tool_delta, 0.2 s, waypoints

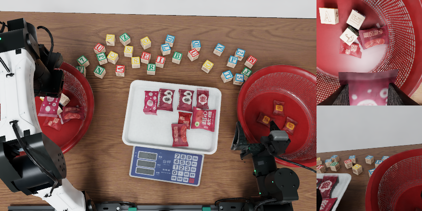R 305 727 215, -6 7 100, 99 9 6, 100. L -276 722 302, 1 100 -1, 100 -1 -8, 36. Camera 913, 4 94 35, 100 -4 0

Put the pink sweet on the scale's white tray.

R500500500500500500501 L495538502501501500497
